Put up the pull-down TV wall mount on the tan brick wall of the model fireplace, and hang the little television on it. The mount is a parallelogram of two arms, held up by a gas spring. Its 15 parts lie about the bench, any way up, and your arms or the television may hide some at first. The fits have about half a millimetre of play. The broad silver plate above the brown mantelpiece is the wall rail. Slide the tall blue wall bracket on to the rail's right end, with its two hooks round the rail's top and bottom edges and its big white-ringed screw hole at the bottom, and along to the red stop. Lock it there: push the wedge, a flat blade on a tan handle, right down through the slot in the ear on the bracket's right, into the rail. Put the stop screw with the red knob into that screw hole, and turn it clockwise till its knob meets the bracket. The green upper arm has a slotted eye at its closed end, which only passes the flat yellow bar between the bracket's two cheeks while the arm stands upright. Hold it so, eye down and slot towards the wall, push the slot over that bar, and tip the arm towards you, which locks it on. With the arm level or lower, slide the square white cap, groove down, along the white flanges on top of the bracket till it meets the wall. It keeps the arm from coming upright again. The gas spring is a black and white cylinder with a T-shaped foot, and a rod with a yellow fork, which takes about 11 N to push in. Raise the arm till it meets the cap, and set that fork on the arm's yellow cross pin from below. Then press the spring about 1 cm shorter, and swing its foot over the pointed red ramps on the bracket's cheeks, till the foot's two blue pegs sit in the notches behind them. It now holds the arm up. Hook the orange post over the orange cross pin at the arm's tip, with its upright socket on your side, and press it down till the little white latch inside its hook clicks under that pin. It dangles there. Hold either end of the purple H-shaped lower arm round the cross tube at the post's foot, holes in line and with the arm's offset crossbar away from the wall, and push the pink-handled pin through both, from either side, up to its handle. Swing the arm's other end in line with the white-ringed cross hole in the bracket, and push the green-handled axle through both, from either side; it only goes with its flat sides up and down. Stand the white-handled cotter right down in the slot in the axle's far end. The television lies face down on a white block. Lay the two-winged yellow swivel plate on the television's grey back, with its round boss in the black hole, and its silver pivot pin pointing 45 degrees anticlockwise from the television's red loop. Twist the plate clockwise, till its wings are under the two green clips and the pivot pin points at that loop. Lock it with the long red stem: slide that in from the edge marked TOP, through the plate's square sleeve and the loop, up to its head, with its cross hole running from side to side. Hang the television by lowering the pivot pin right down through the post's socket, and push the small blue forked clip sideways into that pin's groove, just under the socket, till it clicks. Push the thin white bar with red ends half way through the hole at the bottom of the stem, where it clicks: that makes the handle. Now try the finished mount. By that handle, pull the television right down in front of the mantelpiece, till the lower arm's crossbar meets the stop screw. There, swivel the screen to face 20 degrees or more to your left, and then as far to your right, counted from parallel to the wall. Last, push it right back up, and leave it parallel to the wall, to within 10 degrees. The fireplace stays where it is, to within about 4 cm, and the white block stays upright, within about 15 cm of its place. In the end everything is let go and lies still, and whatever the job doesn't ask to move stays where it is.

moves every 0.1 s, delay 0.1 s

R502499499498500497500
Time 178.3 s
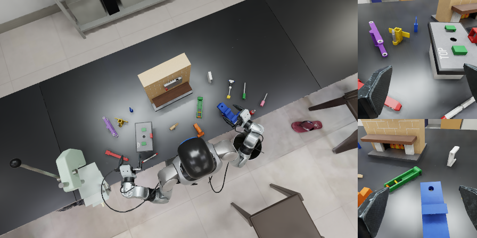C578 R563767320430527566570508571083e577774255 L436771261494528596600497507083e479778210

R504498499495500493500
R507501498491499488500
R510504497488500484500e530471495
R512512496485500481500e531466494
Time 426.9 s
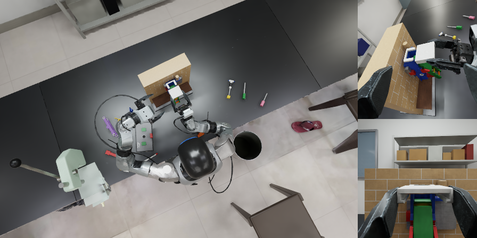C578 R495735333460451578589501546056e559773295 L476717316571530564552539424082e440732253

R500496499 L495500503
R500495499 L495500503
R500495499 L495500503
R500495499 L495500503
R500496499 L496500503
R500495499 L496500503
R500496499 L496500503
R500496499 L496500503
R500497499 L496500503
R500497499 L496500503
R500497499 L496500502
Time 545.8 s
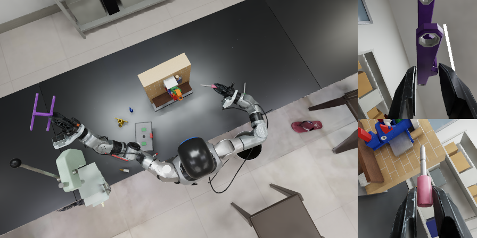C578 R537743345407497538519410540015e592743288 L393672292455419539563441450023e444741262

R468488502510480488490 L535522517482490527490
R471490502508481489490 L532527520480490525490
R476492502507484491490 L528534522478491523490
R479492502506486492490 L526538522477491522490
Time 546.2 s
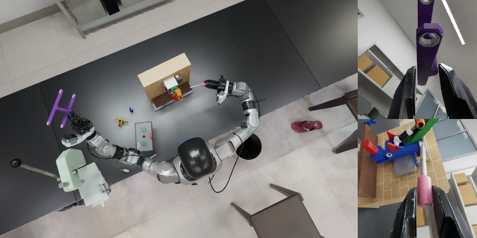C578 R527738346402506517500405530015e584743300 L401681297472419552581451468023e443749257

R482495500504489493490 L524545522476491521490
R483495499503491495490 L523548522475491520490
R487497496502495498490 L522552519475492520490
R490497495 L521553517475493519490
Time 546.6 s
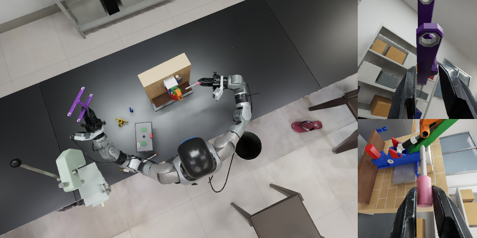C578 R521737346401513505488404524016e576743307 L408699305483434573593465490023e443757248

R493498495 L521556514476495518490
R494496497 L522556511477496517490
R496495498 L522556506477497517490
R496495498 L523556504478498517490
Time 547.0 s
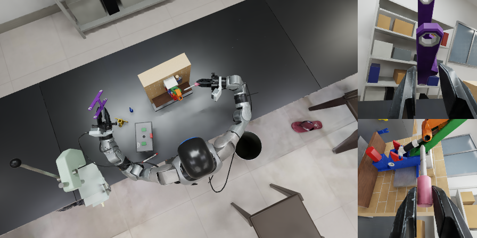C578 R520737345401514504487404523016e576743307 L415721310489458590598482503023e445763239

R496495498 L522557502478499515490
R497495498 L521558501479501514490
R497495499 L530552492482506512490e512509476
R497495498 L538544483485511509490e514508472
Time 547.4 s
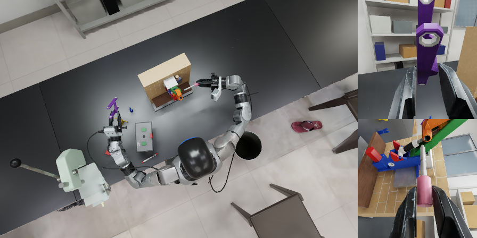C578 R520737345401514504487404523016e576743307 L423743311496484599600500504023e448766229

R497495499 L547524473491520505490
R497495499 L550507468495526503490
R497494499 L550502469496529501490
R497494498 L549504471497530501490
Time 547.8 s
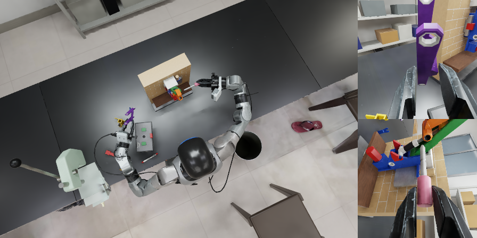C578 R520738345401514504487404524016e576743307 L439754303522498598598504478023e452767220

R496494498 L546507476496530503490
R496494498 L544510479495530504490
R497494499 L544513485493529506490
R497495499 L543516489492528508490
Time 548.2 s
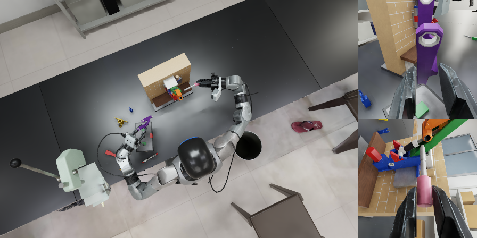C578 R520737345401514504487404523016e576743307 L456757296557505582582505443023e451764218

R497495499 L543517498491526511490
R496494498 L545518503490526513490
R496494498 L545519515488523515490
R496494498 L545521524487521516490
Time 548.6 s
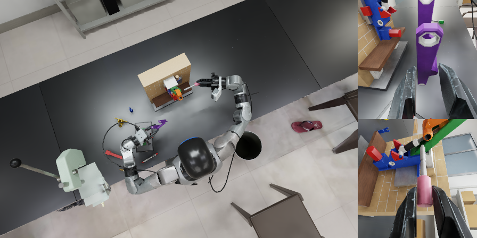C578 R520738345401514504487404524016e576743307 L474761298581523554553509416023e446760230

R497494498 L538515538486512515490
R497494498 L529510547486504513490
R497494498 L520507548487496509490
R497494498 L514505546488493507490
